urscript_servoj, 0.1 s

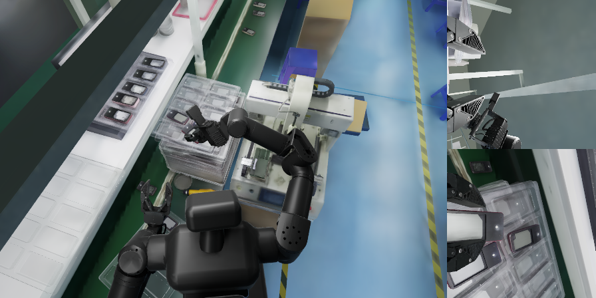R joints -86 -25 66 -96 -117 58 -48, 532 89 398, 51 48 -71, 69 -72 1, 53. L joints 54 23 0 -136 -3 -52 15, 251 204 484, 75 -17 64, -14 -99 -9, 67. Camera -118 -38 1350, 50 -1 -87, -5 -100 -1
servoj([-1.4950, -0.4429, 1.1546, -1.6787, -2.0506, 1.0086, -0.8304]) # right
rq_move(131) # right
servoj([0.9490, 0.4004, -0.0039, -2.3793, -0.0559, -0.9112, 0.2616]) # left
rq_move(96) # left

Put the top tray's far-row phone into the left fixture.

servoj([-1.4669, -0.5141, 1.1361, -1.7759, -2.1179, 0.9701, -0.9255]) # right
rq_move(161) # right
servoj([0.9490, 0.4028, -0.0043, -2.3793, -0.0570, -0.9109, 0.2636]) # left
rq_move(97) # left
